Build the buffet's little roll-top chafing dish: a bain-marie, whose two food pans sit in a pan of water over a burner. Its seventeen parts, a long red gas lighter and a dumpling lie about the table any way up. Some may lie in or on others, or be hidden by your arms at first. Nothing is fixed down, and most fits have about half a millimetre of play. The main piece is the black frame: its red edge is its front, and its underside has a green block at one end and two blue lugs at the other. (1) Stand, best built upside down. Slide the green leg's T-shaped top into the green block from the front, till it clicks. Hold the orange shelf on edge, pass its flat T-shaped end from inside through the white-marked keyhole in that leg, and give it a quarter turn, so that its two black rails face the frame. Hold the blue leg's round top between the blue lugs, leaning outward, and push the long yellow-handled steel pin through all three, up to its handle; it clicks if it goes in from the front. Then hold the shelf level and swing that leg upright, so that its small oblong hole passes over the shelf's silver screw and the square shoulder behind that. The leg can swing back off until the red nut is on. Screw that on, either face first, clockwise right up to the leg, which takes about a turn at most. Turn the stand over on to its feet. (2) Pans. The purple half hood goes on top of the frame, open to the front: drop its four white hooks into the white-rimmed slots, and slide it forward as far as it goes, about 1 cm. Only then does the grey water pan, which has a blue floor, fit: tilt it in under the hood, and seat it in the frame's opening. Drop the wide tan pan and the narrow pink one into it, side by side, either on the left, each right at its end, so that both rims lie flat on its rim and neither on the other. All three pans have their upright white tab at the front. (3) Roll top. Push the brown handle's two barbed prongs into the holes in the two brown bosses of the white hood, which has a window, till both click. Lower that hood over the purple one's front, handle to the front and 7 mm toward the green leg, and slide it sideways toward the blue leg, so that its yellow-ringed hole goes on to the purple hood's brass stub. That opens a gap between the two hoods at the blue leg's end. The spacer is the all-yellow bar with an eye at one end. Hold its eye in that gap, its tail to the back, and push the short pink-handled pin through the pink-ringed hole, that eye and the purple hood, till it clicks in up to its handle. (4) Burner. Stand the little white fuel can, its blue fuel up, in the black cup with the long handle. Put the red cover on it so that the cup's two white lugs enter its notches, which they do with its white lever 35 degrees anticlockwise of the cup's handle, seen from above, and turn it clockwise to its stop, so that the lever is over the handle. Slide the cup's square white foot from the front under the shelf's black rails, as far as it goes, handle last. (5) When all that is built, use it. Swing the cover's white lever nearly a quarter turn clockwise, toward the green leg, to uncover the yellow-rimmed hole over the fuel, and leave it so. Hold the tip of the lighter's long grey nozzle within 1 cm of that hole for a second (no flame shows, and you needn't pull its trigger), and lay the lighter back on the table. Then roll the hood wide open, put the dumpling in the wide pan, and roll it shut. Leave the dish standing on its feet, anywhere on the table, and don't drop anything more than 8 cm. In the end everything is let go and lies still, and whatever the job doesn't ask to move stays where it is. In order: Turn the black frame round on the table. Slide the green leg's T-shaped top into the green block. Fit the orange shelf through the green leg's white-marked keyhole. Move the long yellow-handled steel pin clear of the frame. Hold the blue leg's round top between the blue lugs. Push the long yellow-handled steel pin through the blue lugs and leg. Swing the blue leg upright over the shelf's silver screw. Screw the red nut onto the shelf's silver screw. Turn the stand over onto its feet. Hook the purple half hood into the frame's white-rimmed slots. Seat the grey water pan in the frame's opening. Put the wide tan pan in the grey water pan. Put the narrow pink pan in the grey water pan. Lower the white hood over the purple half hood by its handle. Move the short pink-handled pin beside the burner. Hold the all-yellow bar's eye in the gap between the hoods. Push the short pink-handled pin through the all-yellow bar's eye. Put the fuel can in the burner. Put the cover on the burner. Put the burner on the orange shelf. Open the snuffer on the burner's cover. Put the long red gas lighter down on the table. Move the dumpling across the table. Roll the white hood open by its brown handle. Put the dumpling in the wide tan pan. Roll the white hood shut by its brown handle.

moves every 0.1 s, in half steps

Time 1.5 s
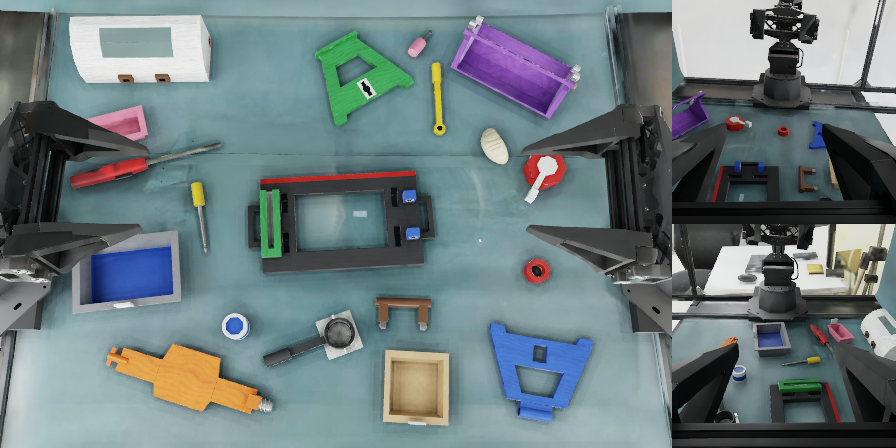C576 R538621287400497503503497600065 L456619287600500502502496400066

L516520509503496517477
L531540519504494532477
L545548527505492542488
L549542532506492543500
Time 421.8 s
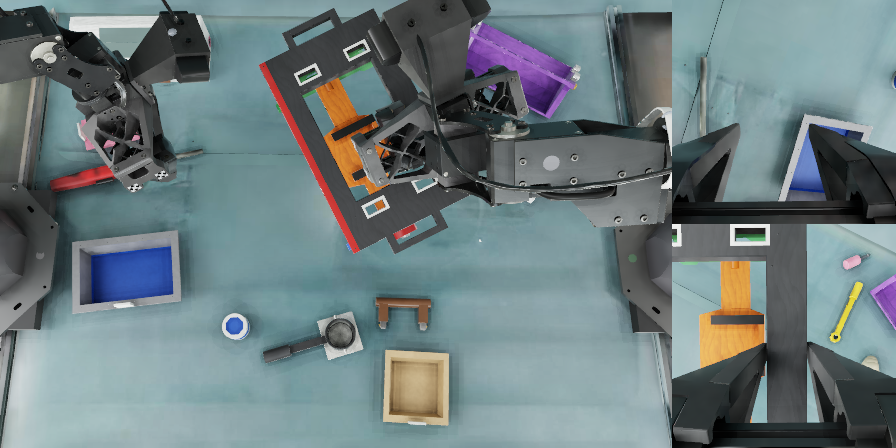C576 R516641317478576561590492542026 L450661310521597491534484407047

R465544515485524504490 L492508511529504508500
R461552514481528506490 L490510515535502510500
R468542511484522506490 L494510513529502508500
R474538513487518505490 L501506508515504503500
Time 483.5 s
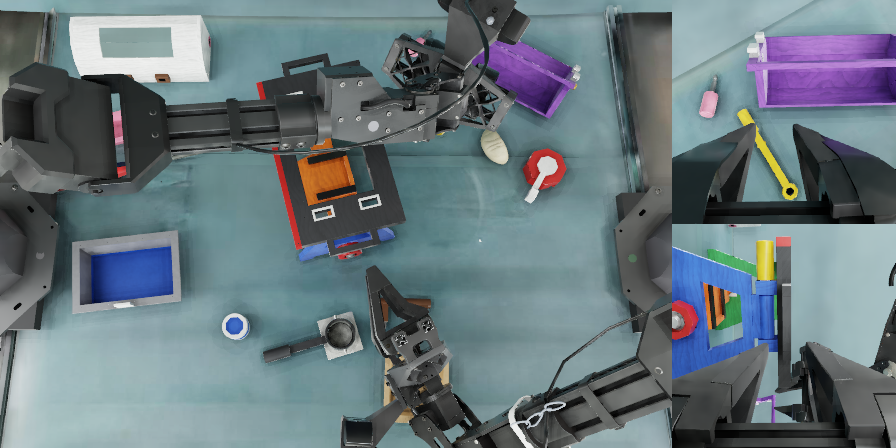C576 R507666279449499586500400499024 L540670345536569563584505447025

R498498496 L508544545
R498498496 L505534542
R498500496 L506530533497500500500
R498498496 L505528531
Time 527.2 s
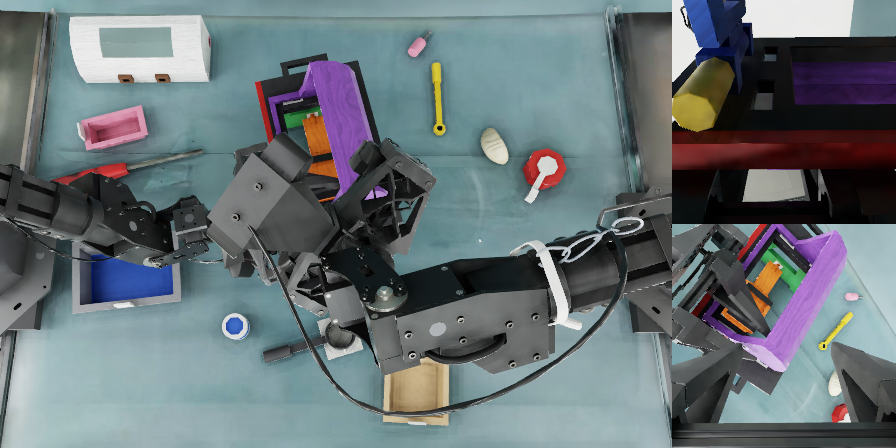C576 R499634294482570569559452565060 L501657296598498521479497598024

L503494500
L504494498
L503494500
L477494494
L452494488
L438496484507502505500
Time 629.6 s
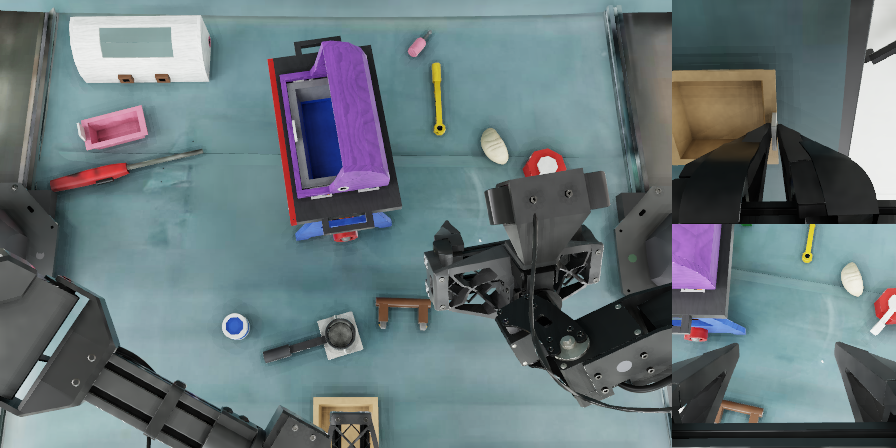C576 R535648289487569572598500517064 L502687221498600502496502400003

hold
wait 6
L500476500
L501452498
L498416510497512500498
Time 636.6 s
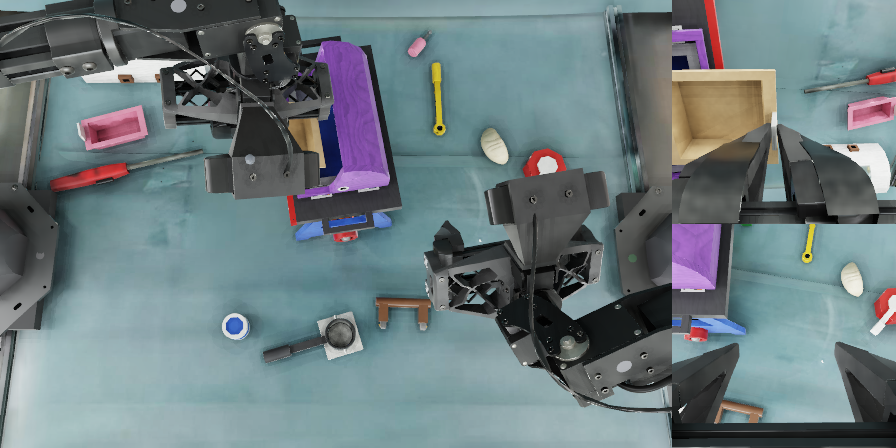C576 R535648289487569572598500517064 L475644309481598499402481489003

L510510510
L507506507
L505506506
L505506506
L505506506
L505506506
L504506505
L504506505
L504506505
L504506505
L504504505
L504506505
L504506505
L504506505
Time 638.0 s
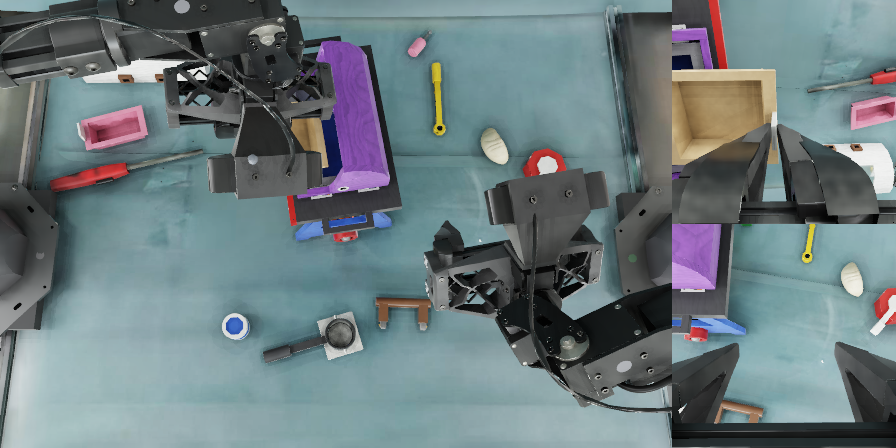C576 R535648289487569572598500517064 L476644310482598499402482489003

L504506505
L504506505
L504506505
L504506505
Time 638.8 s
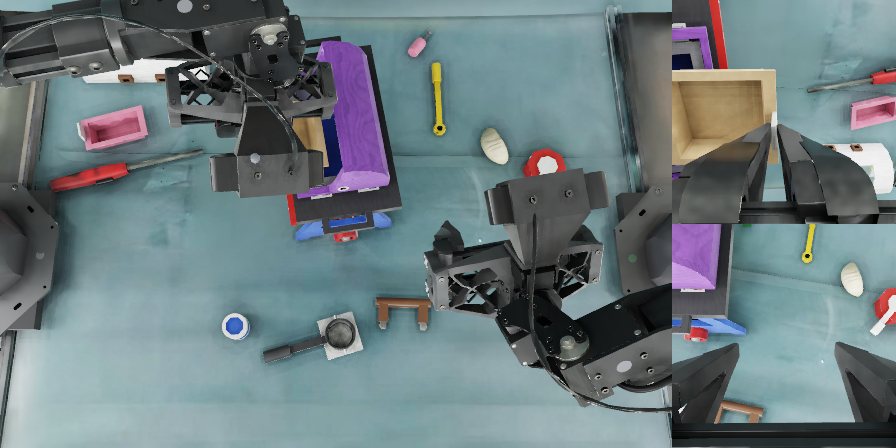C576 R535648289487569572598500517064 L476645310481598499402481488003

L503502502
hold
hold
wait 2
L514504505
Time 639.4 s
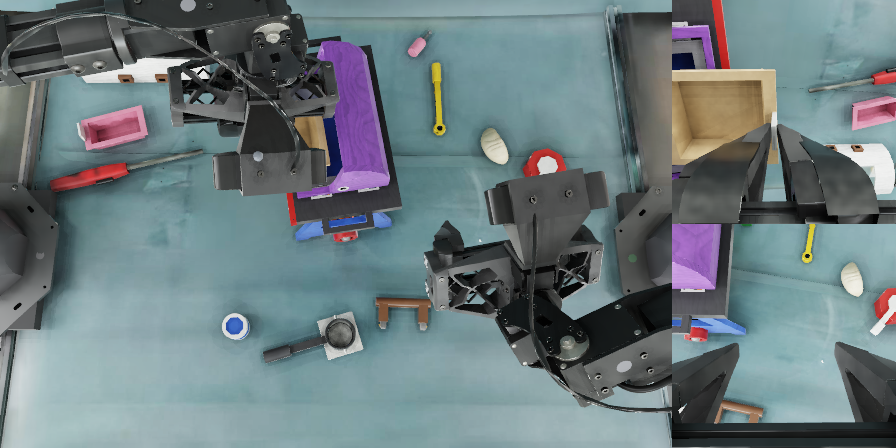C576 R535648289487569572598500517064 L476645310482598498402482488003

L526506508
L534510511500500503498
L535510512
L535508512
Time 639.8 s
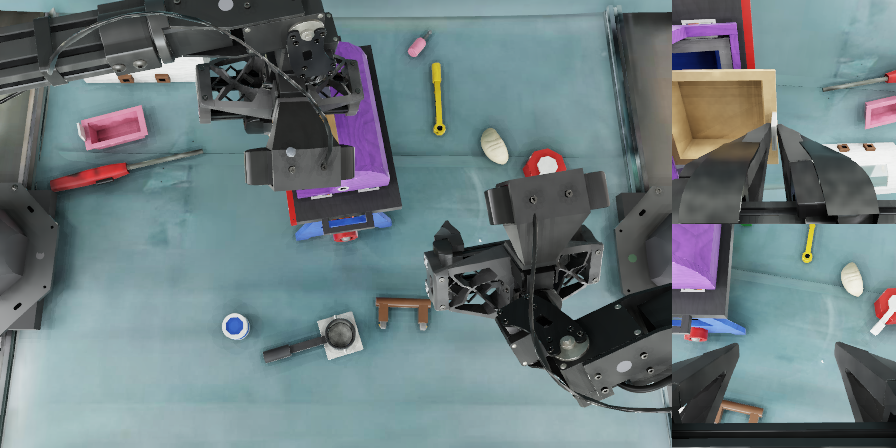C576 R535648289487569572598500517064 L482647312481598498403480488003

L535508512
L535512510
L533516509
L521510505
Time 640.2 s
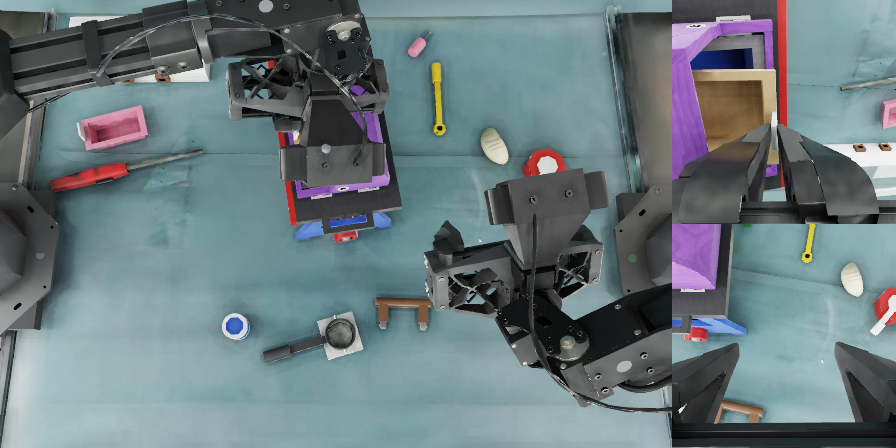C576 R535648289487569572598500517064 L488650314480598498403480489003

L510514500502500494498
L505516496504500488498
L502520494504500488498
L497504493501500491498
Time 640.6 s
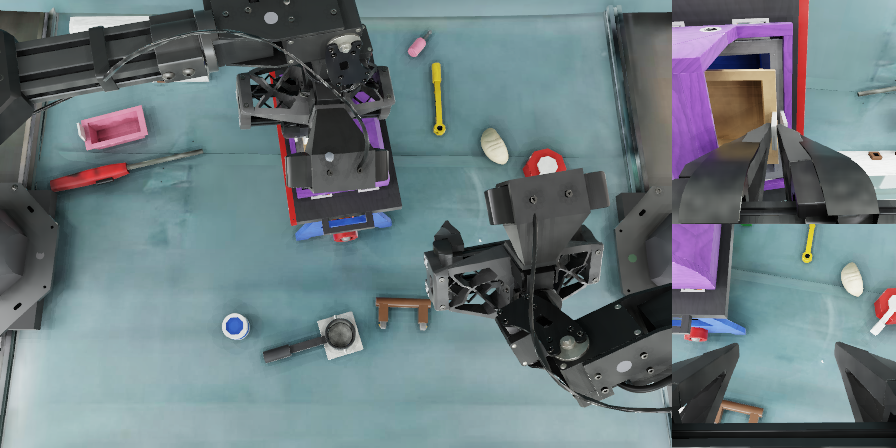C576 R535648289487569572598500517064 L490654314484599499402484488003

L494498491502500490498
L494500491502500487498
L495504489503500485498
L495506489503500485498
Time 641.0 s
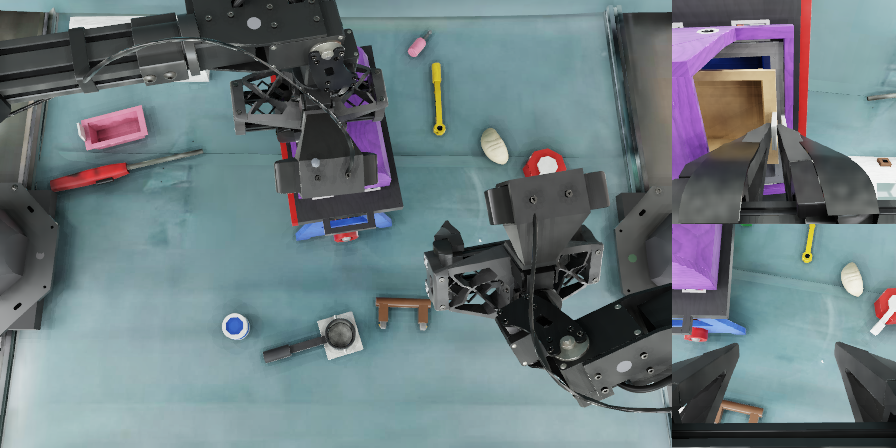C576 R535648289487569572598500517064 L490656314491600500401491488003

L495506489502500487498
L495502489501500491498
L494498491
L496494492
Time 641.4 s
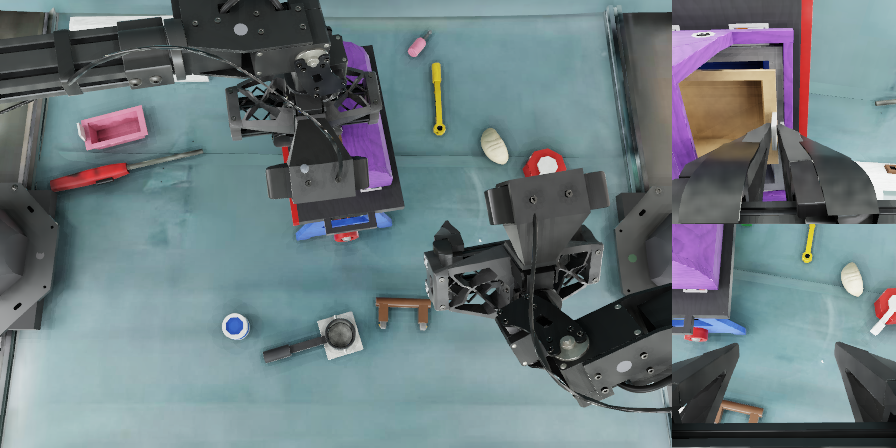C576 R535648289487569572598500517064 L490657314495600501401495488003

L496494492
L496494492
L496492492
L496494492
L496494492
L496492492
L499492492
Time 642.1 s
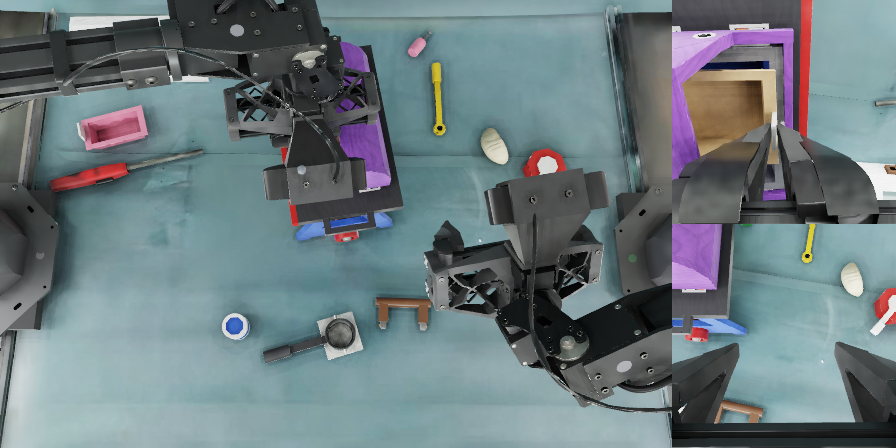C576 R535648289487569572598500517064 L489657313495600501401496488003

L499494494
L498496496
L498496496
L498496496
L498496496
L498496496
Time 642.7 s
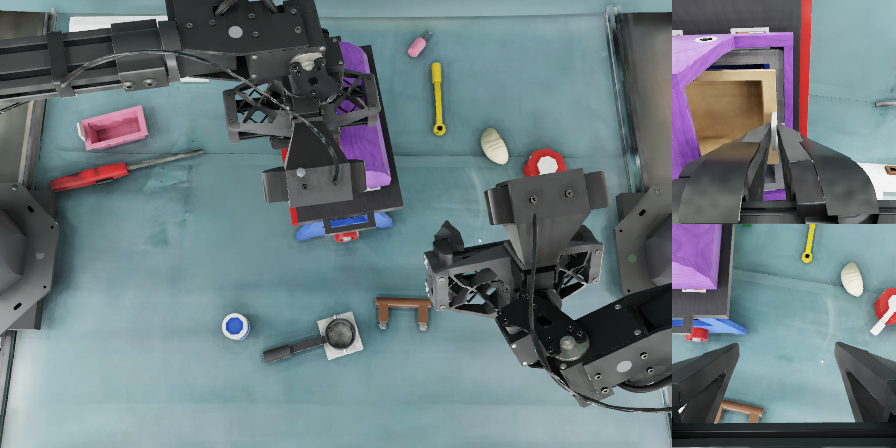C576 R535648289487569572598500517064 L490657313496600501401496488003

L497498498
hold
hold
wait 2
L500504497500500497498
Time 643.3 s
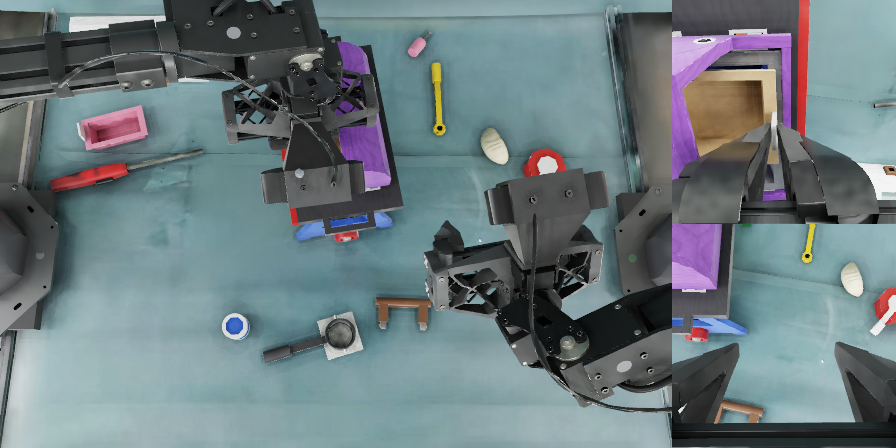C576 R535648289487569572598500517064 L489657312496600501401496488003

L499510494500500493498
L500512493500500490498
L501514491500500490498
L502514494
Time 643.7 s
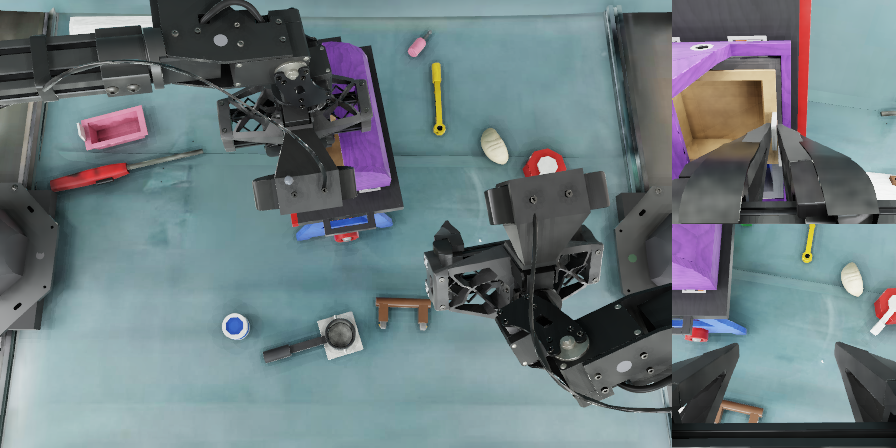C576 R535648289487569572598500517064 L489659311501600501401501488003

L502516494
L502512497
L502506497
L501504496
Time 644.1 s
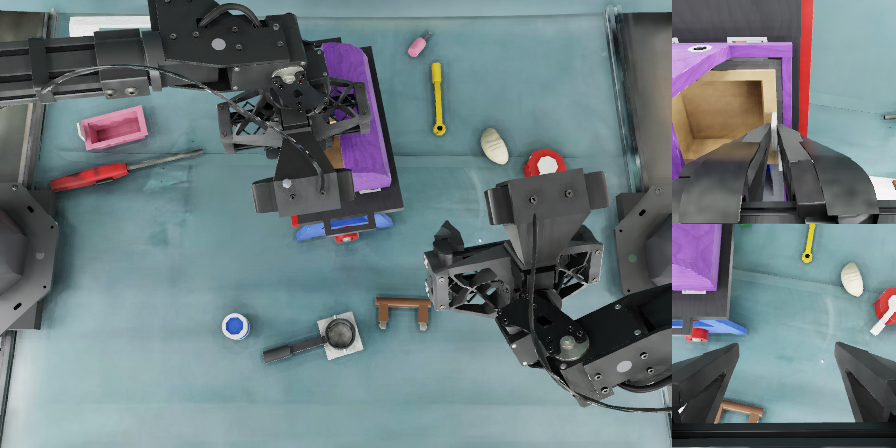C576 R535648289487569572598500517064 L489660311502600501401502488003

L503504495
L501504496
L501504496
L503502495
L502502494
L502502494
L501502496
L502502497
L502502494
L502502494
L502502497
L502502494
L502502494
L502504494499502502514
L502502494499502502510
L502502497500502500506
hold
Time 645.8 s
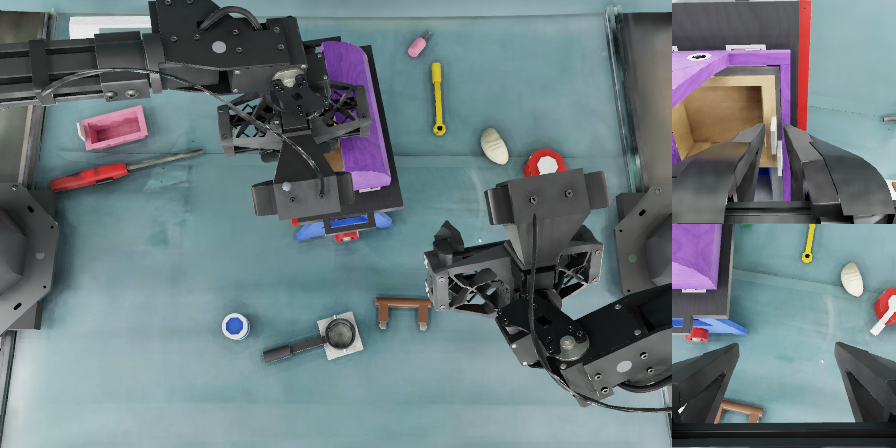C576 R535648289487569572598500517064 L489660311502600501401502488012

L502502501
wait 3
L502504501
hold
hold
L502476501
L502448501
L477430508500498500500
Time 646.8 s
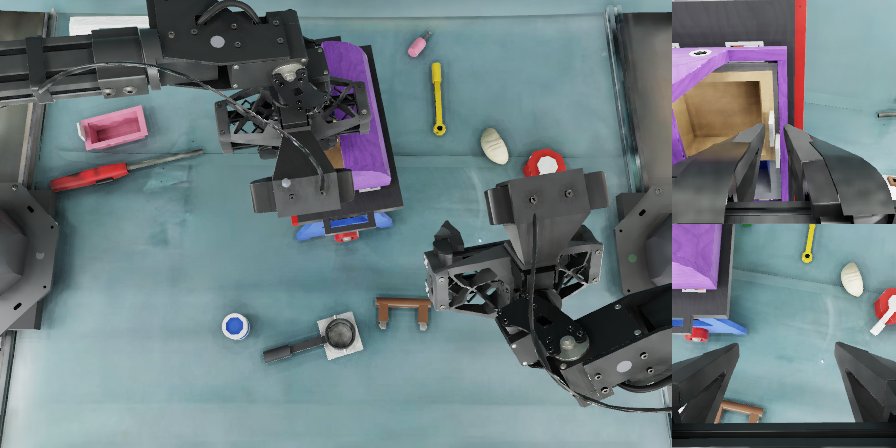C576 R535648289487569572598500517064 L488656310500600501401500488012

L455426515
L449450518
L449482520
L457500516500496500500
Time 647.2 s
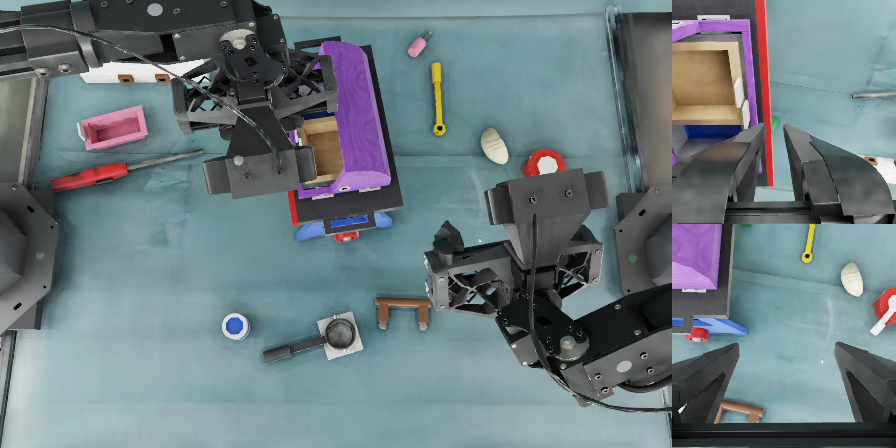C576 R535648289487569572598500517064 L480648312502600501401502487012

L465504515
L472504512
L478504511
L480504511
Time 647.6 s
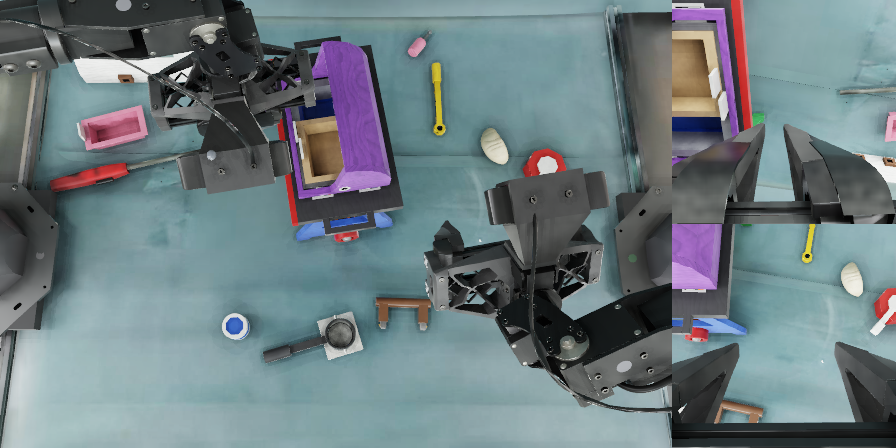C576 R535648289487569572598500517064 L475648313503600502401503487012

L483506510
L483506510
L483506510
L489506509
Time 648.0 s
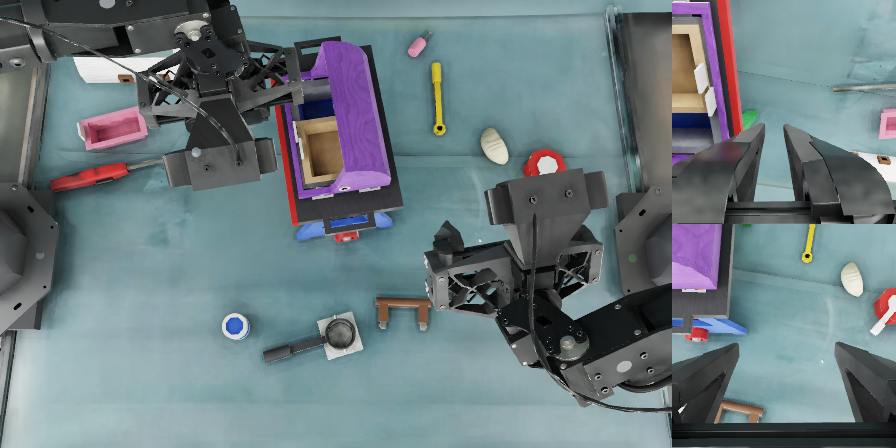C576 R535648289487569572598500517064 L473648314503600502401503487012

L494506508
L497506505
L498506506
L498506506
L498506506
L498506506
L498506506
L498506506
L498506506
L498506506
L498506506
L498506506
L469512513498496503500
L442518520
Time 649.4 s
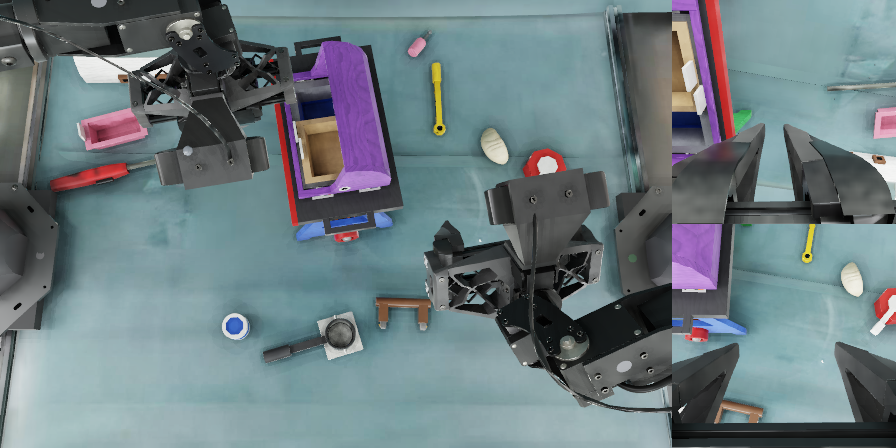C576 R535648289487569572598500517064 L469649315502600501401502486012

L424518525499494502500
L447514519
L448518515
L438524515499498502500
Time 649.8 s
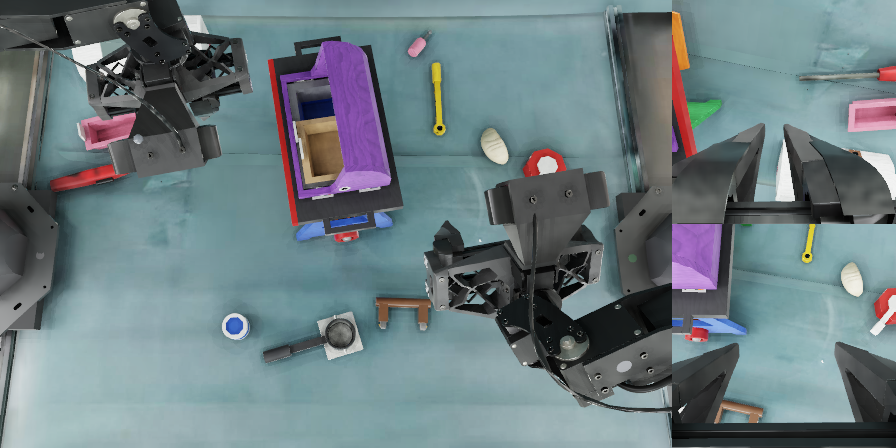C576 R535648289487569572598500517064 L458651318502600501401503484012

L425528521499496502500
L447522517
L448524515499496502500
L439532514
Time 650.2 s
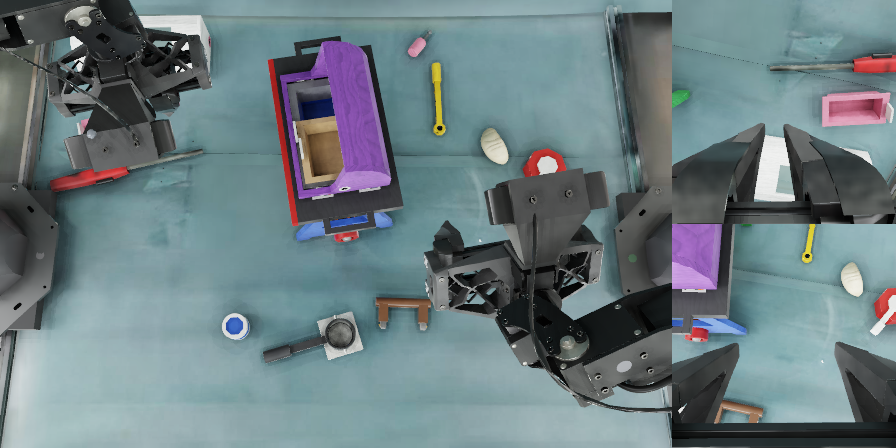C576 R535648289487569572598500517064 L448654320503600502402503483012

L426536519499494502500
L449528513498494503500
L449532513498496503500
L440538512
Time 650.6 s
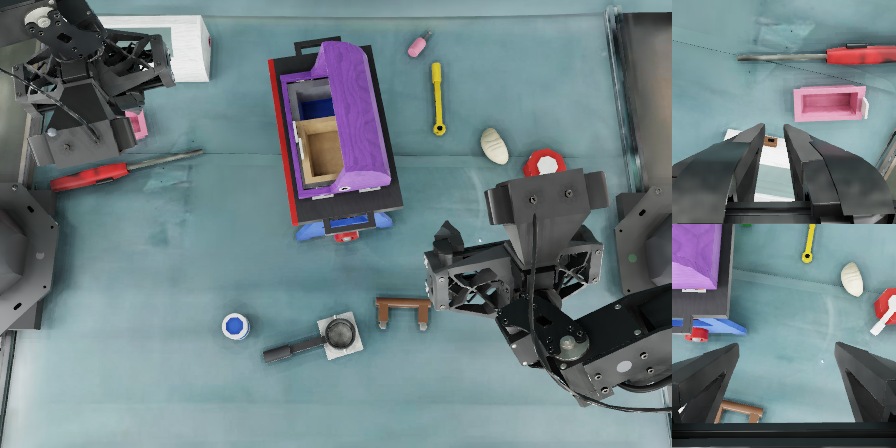C576 R535648289487569572598500517064 L437658323503600503402504481012

L429542518498494503500
L449534513497494505500
L450536512497496505500
L443544511
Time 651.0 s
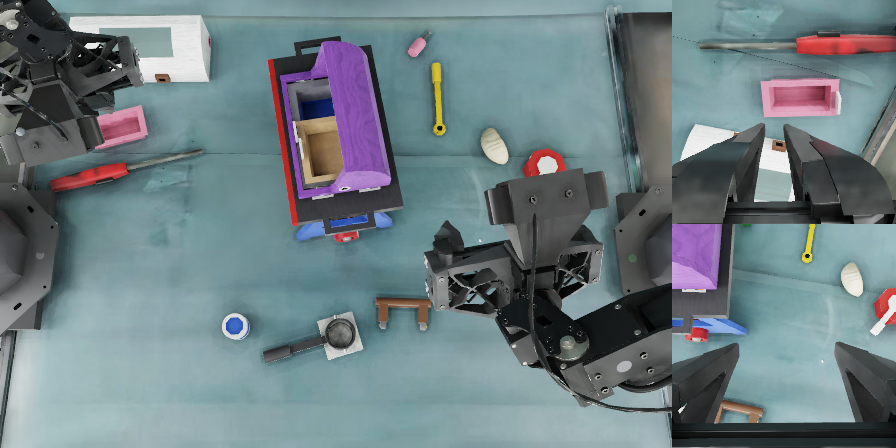C576 R535648289487569572598500517064 L428663325503600503402504480012

L435548516498496503500
L450540512498494503500
L460538509497496505500
L467538506495498504500
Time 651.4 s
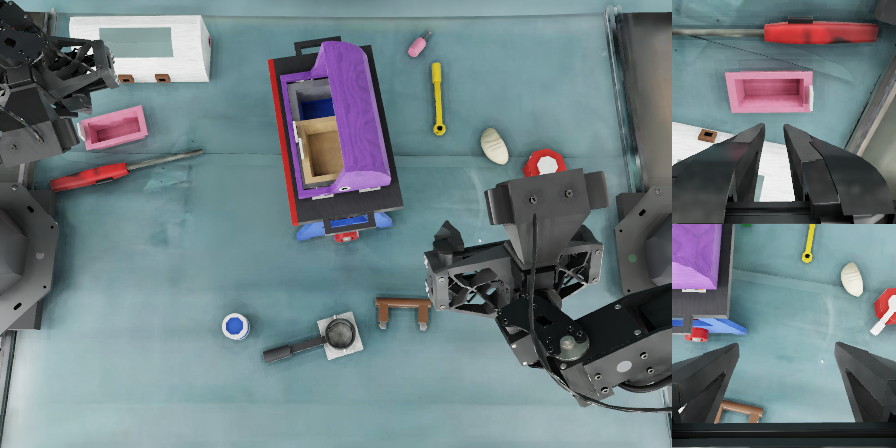C576 R535648289487569572598500517064 L420668328503600504403504478012

L467536506495498504500
L472532505495496504500
L478530504495498504500
L481526499495498504500
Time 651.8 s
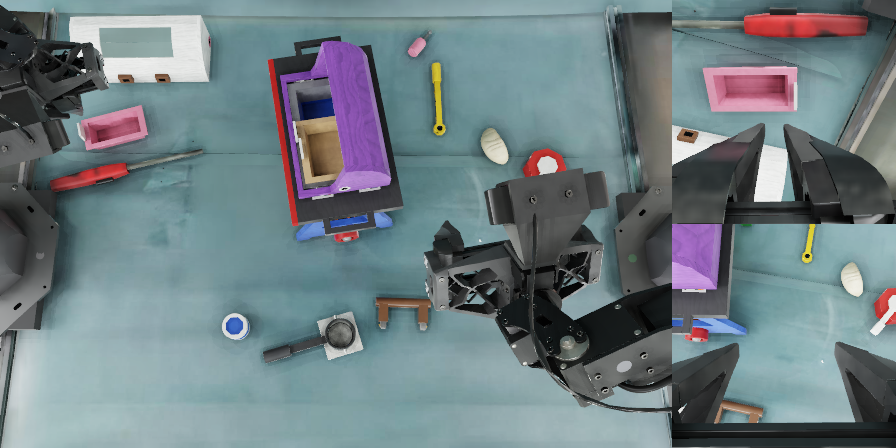C576 R535648289487569572598500517064 L416671329503600504403504477012

L483526500495498504500
L484524499495498504500
L483524500495498504500
L481524499494498505500
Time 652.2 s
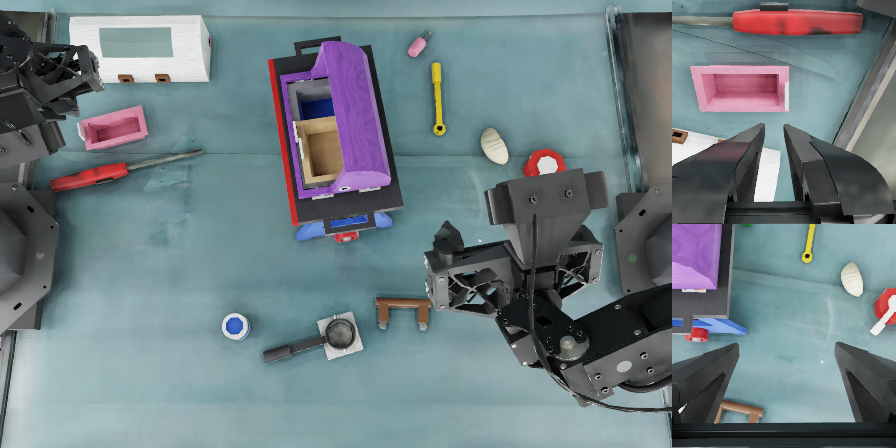C576 R535648289487569572598500517064 L413674329504600505403505476012

L487520498494500505500
L491516496494500505500
L493516495492500504500
L495516497494500505500
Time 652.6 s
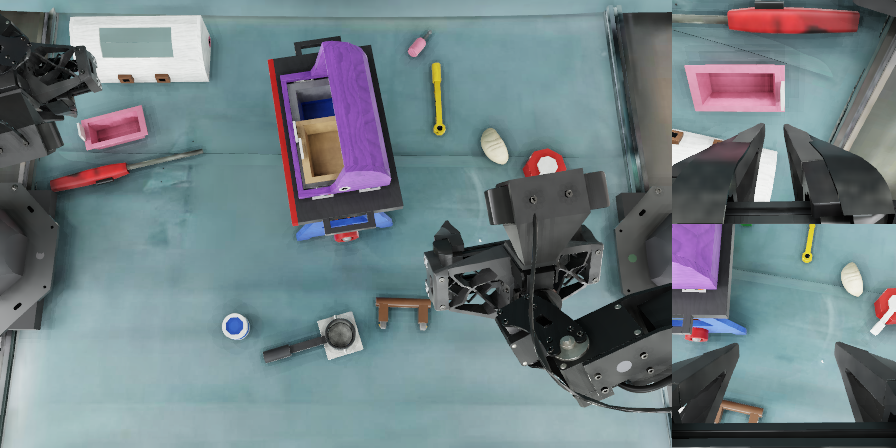C576 R535648289487569572598500517064 L413674330503600504403504476012

L495514497495500504500
L493514495495500504500
L495514494492500504500
L495514497494500505500
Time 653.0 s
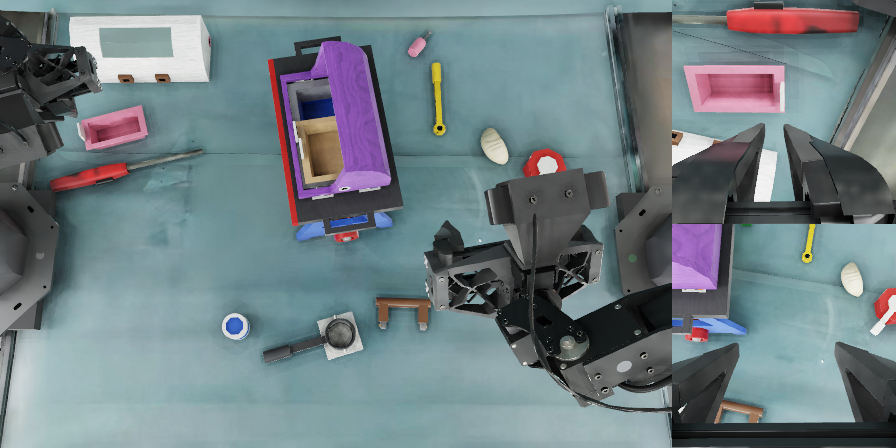C576 R535648289487569572598500517064 L413674329503600504403504476012

L495512497495498504500
L495512497495498504500
L495512497494500505500
L495514497494500505500
L495512497495498504500
L496512495493498503500
L495520494491500506509
L493524493489498509509
L493542493490500508505
